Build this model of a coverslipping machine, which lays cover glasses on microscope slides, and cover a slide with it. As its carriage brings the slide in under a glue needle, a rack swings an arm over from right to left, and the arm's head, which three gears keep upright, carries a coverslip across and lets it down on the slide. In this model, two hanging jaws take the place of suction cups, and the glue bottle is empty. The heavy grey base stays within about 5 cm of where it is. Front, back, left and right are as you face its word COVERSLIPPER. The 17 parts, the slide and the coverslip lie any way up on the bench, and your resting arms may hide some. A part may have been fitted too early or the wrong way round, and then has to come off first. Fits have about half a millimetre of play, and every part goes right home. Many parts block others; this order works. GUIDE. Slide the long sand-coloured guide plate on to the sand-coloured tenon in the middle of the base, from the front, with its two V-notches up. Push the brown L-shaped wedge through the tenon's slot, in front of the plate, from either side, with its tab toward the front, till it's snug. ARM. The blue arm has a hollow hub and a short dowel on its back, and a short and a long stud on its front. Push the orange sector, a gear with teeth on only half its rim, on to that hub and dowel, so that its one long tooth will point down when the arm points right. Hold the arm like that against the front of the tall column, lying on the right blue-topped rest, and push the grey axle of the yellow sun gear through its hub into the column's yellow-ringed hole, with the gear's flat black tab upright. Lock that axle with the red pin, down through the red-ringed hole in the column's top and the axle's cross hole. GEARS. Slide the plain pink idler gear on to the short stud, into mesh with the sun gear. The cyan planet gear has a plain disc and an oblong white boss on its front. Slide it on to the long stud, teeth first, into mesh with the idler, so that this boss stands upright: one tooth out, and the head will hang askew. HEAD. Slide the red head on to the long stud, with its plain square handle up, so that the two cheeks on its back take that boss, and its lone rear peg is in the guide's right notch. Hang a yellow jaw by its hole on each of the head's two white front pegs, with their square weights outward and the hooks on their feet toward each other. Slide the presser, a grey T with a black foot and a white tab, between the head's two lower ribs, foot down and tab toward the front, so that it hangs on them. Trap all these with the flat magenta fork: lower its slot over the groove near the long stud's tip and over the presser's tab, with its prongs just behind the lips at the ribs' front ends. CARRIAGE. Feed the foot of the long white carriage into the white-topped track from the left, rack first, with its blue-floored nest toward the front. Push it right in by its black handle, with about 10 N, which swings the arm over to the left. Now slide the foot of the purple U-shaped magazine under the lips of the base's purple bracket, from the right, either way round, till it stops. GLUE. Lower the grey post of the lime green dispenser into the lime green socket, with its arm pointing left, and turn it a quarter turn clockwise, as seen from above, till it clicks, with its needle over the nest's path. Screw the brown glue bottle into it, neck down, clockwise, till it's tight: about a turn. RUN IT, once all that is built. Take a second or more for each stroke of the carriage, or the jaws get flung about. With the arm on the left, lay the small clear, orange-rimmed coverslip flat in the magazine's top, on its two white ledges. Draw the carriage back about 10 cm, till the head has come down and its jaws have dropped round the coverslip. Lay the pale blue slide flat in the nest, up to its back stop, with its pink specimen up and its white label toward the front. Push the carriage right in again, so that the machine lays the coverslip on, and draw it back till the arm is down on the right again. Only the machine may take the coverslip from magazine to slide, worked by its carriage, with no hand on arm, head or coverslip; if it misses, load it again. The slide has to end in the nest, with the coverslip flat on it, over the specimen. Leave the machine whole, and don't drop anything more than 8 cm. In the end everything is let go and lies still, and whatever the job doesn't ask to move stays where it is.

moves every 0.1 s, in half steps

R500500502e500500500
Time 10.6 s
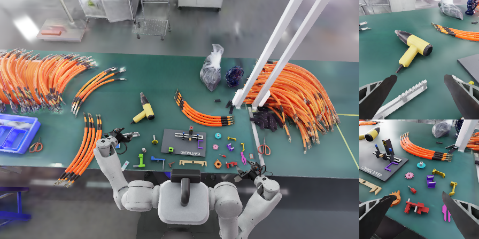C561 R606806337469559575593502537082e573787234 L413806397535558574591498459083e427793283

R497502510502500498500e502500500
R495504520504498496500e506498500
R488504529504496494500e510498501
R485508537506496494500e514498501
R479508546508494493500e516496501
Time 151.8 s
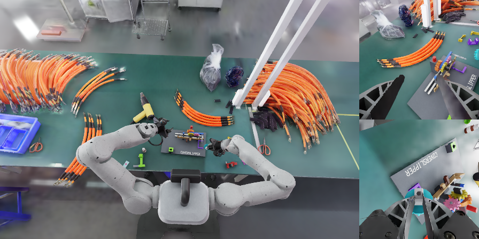C561 R553821368449583522432446549014e625736292 L490777395557562553554520418059e417682313

R461546491507480459490e480502566
R453548489512472447490e468494588
R458534497522468440490e455482601
R470512508532468438490e445468602
R483490515536470441490e440458594
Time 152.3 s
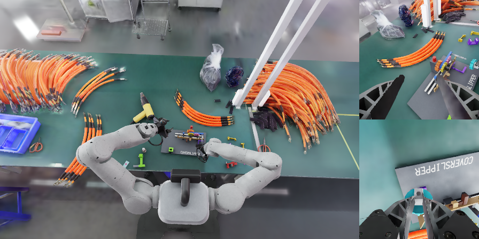C561 R546829369491594533404483522014e616732313 L490777395557562553554520418059e417682313

R489474517537476453490e441452578
R497470514532482466490e450456558
R501478508519490479490e466472532
R500490504507496491490e485488513
hold
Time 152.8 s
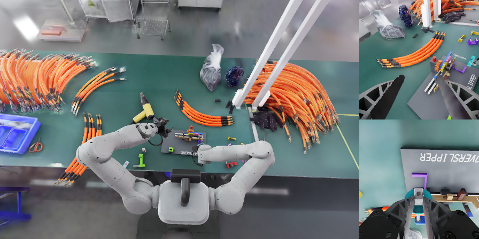C561 R545825372506586550400501510014e607725325 L490777395557562553554520418059e417682313

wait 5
R500500502
R500498506
R501498508
R501500510
R501500510502500500490
R501498510
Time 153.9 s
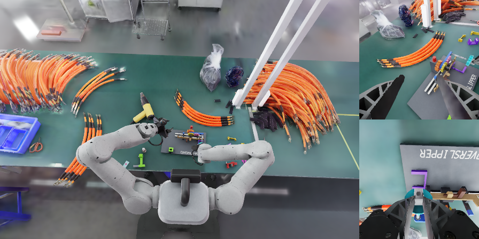C561 R545824374506586551400501509014e607724325 L490777395557562553554520418059e417682313

R502500506
hold
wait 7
R500500504
R500500506
R501500508
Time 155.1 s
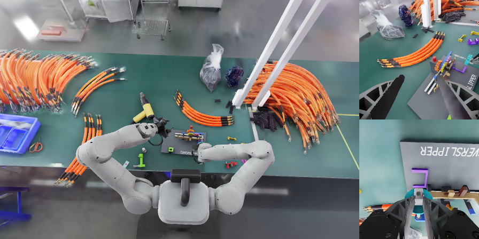C561 R546824375506586551400501510014e607724325 L490777395557562553554520418059e417682313

R500500506
R498500506
R498500506
R498500504
hold
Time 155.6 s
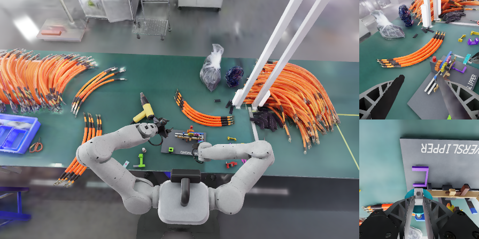C561 R546824376506586551400501510014e606724325 L490777395557562553554520418059e417682313

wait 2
R499500508
R501500516
R501500512
R501498512
R501500516
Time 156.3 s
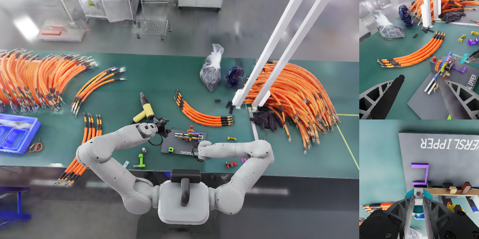C561 R546824379506586551400501509014e606724326 L490777395557562553554520418059e417682313

R501500520
R501498520
R501500512
R501500512
R501500514
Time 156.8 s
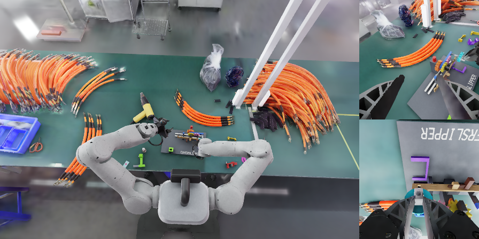C561 R547824383506586551400501510014e605724326 L490777395557562553554520418059e417682313

R501500512
R501500512
R501500512
R501500512
R501500510
